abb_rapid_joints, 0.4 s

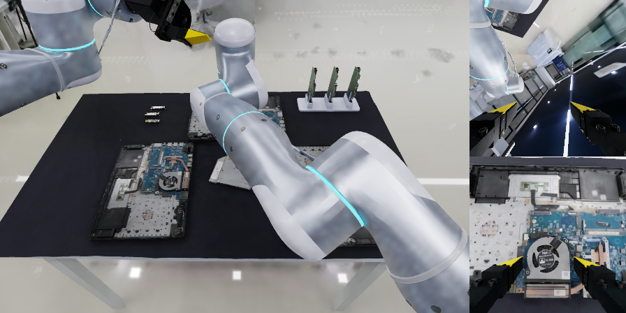R joints 47 -100 -61 44 24 25 24, 834 -6 29, 19 -1 -98, -3 -100 0, 82. L joints 8 -46 -20 72 -31 -3 -46, 612 38 496, -54 -84 0, 68 -44 59, 84. Camera 110 11 679, 67 0 -74, -4 -100 -3
T_ROB_R: MoveAbsJ [47.2,-100.0,-60.7,44.2,23.6,24.8,23.9], vmax, fine, tool0;
T_ROB_R: g_MoveTo 81.6;
T_ROB_L: MoveAbsJ [7.8,-45.9,-20.1,72.0,-31.0,-3.1,-45.6], vmax, fine, tool0;
T_ROB_L: g_MoveTo 83.5;

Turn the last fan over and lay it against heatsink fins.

T_ROB_R: MoveAbsJ [47.8,-99.9,-60.7,44.8,23.6,25.5,24.1], vmax, fine, tool0;
T_ROB_R: g_MoveTo 84.1;
T_ROB_L: g_MoveTo 84.6;
